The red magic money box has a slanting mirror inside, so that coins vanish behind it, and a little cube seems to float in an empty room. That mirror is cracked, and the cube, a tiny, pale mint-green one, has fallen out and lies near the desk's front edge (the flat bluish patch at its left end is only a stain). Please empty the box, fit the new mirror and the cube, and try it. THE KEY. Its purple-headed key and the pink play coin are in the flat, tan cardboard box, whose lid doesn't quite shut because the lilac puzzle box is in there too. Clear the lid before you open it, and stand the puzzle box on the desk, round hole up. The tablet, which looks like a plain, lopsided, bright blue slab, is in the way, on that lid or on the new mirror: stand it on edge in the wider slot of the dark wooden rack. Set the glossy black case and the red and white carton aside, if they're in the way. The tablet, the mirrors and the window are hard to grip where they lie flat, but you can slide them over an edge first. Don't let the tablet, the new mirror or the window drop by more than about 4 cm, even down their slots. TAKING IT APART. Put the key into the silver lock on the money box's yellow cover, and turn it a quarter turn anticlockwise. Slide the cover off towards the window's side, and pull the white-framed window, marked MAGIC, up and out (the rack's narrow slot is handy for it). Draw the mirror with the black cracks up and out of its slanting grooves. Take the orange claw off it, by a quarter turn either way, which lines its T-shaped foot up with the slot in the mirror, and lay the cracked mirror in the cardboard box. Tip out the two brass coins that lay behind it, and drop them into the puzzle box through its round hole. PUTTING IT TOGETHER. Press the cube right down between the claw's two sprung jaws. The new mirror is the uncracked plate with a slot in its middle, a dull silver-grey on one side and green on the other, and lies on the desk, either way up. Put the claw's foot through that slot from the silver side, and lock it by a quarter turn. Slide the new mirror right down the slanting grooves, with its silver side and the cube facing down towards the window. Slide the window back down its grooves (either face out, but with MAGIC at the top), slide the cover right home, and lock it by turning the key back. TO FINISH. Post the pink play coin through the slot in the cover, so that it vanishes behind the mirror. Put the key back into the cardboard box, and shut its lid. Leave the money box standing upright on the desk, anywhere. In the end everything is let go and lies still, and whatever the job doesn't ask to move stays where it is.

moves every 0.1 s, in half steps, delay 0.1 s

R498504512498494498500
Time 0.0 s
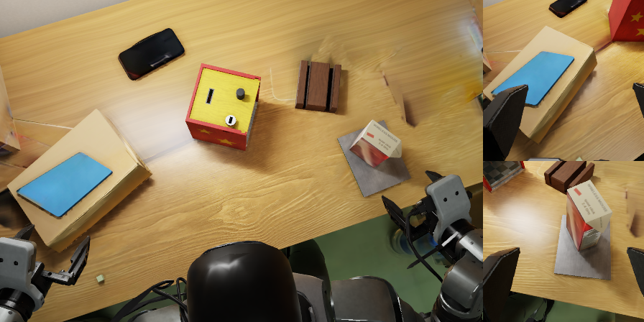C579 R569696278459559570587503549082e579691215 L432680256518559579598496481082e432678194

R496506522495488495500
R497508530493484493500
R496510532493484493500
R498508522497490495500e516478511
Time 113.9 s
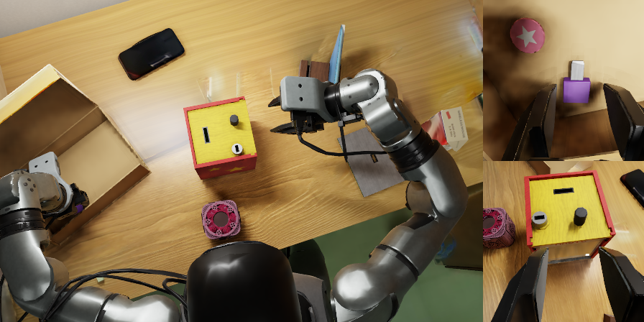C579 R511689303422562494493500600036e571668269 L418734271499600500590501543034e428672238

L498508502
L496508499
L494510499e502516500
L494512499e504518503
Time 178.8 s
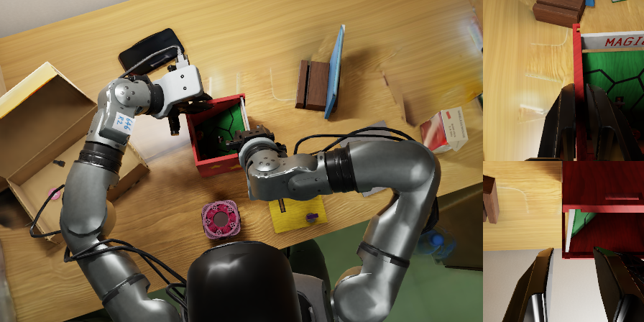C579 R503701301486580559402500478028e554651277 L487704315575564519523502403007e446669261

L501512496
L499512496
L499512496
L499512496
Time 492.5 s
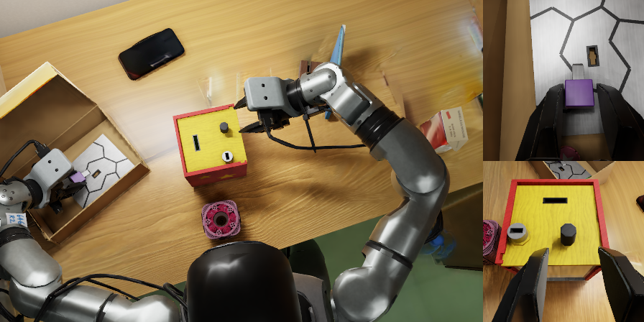C579 R497695304420558483479501598036e561660275 L420733285542582539568501427030e428673237

L495502495
L495502495
L495504493
L495504493
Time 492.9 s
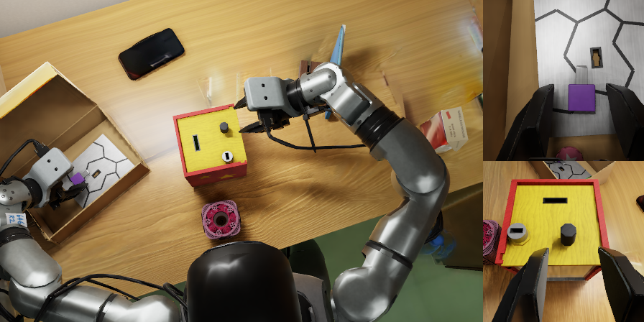C579 R497695304420558483479501598036e561660275 L420732286541582540568502427039e427672237

L494480491
L490456488
L484458485486502512500
L484478485472504519500
L478494486465504528500
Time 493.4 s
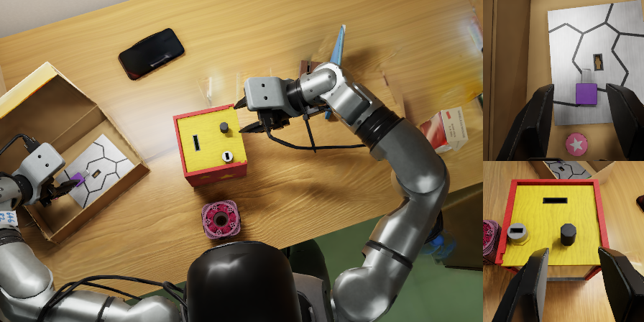C579 R497695304420558483479501598036e561660275 L418724287538583540568504427039e427667235

L473500483462500532500
L473506481461502534500
L473508481461502534500
L473510479463502534500
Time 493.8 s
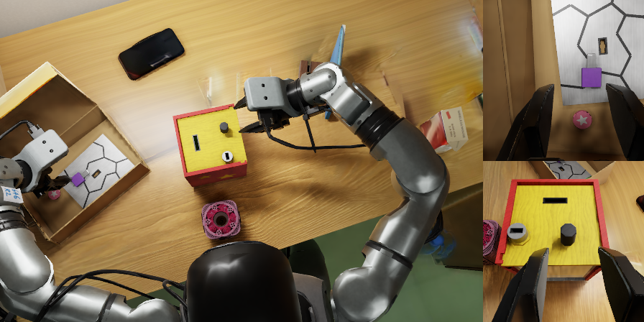C579 R497695304420558483479501598036e561660275 L415722286524594523566502425039e428663239

L471506479467500537500
L472508477467500537500
L476510477467500537500
L474510477469500539500
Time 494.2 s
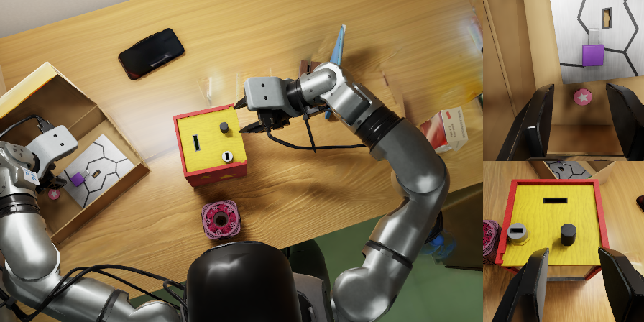C579 R497695304420558483479501598036e561660275 L412723284506600505565500424039e431661244

L474506475471502539500
L476506475473502538500
L477506480476502534500
L478504484480502531500
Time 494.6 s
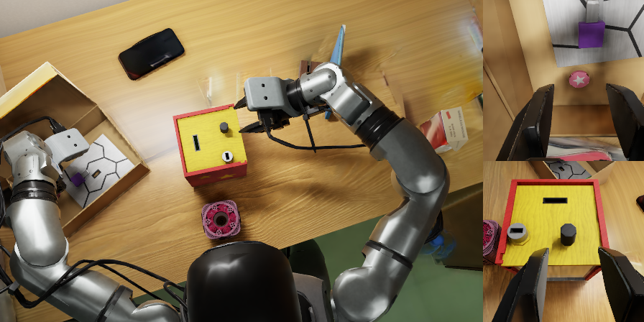C579 R497695304420558483479501598036e561660275 L411725281488599489564499423039e433661248

L478500486483502529500
L478500484483502527500
L478500484483502529500
L480498488488502524500
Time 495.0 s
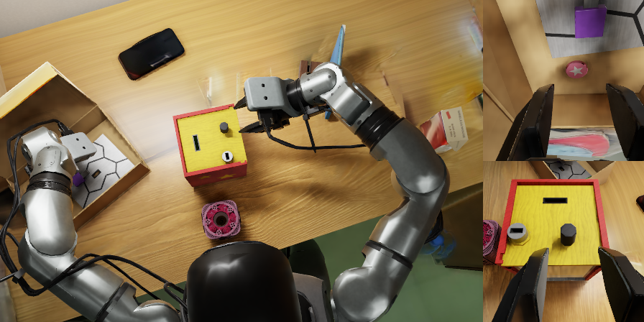C579 R497695304420558483479501598036e561660275 L409726279475595479563500422039e435662251

L481498491491502517500
L483496493494502511500
L485496495496502509500
L487496496497500508500
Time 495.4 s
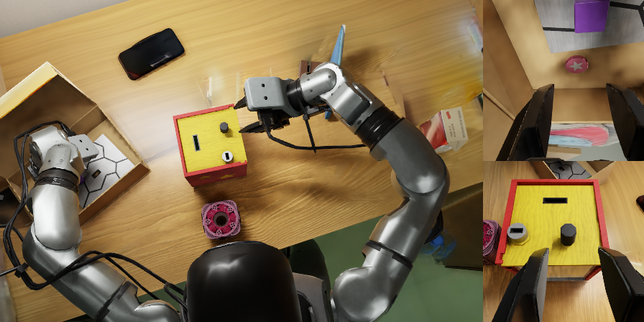C579 R497695304420558483479501598036e561660275 L409726278470592476563501422039e436662252

L487496496497500508500
L487496496497502508500
L489496496499502508500
L489496496497502508500
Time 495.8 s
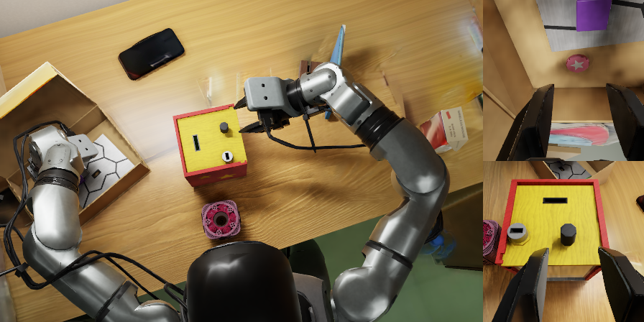C579 R497695304420558483479501598036e561660275 L408726278470592476563501422039e436662252

L487496496497502508500
L486494498499502508500
L486494498499502508500
L487494496499502508500
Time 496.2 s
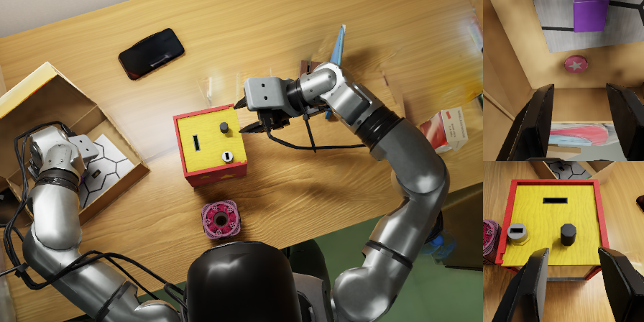C579 R497695304420558483479501598036e561660275 L409727278470592476563500422039e436662252

L486494498499500508500
L486494498499502508500
L486494500499502508500
L486494500499502508500
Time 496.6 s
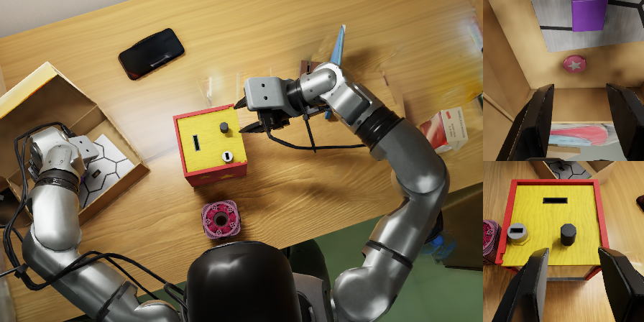C579 R497695304420558483479501598036e561660275 L409727278470592476563500422039e436662252

L486494500499502508500
L486494500499502508500
L488494500499502508500
L488494500499502508500
L490494498
L490494500
L492496501
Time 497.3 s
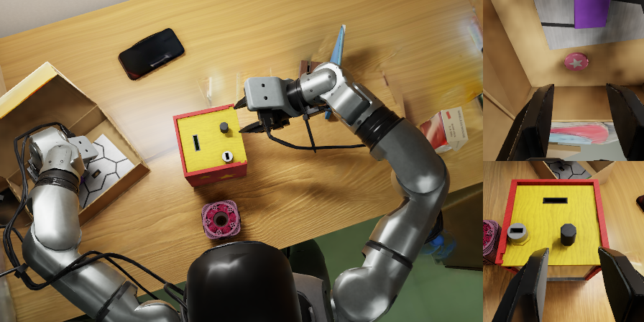C579 R497695304420558483479501598036e561660275 L408726278469592476563501422039e436662252

L492496501
L492496499
L492496499
L492500499
L490504498
L490508498
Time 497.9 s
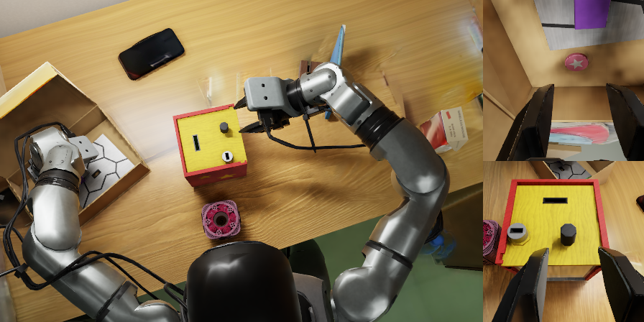C579 R497695304420558483479501598036e561660275 L408727278468592476563501422039e436663252

L491510496
L492510499
L494510499
L494510499
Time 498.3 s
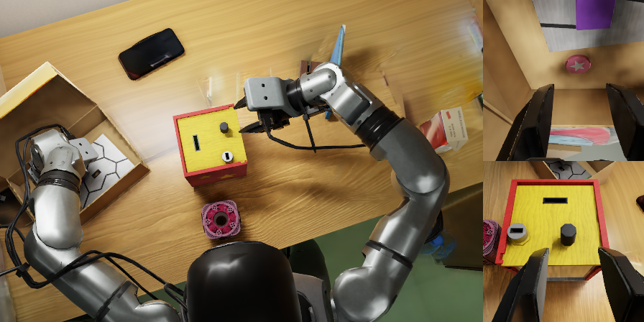C579 R497695304420558483479501598036e561660275 L407729277467591476563502422039e436664253

L496512499
L494512499
L494510499
L494510499
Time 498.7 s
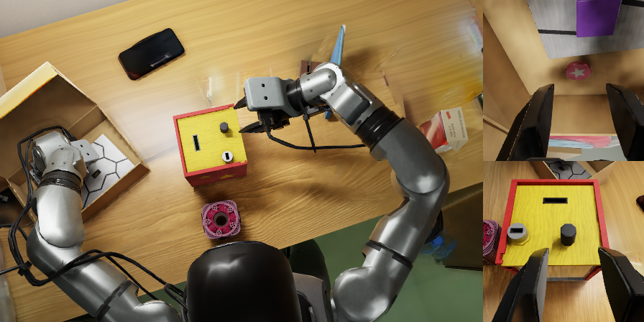C579 R497695304420558483479501598036e561660275 L407731277467591476563502422039e436665253

L494510497
L494510497
L496510499
L494510499
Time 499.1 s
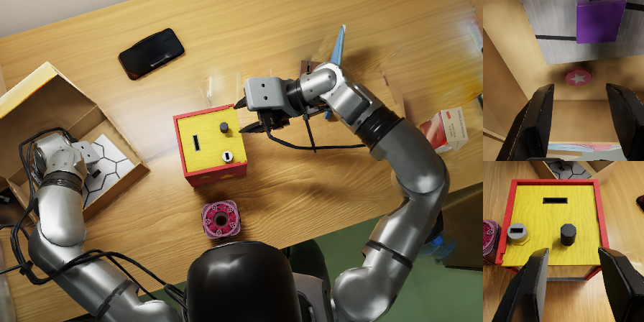C579 R497695304420558483479501598036e561660275 L407733277467591476562502422039e436666253

L494508499
L494508499
L496510499
L496510499
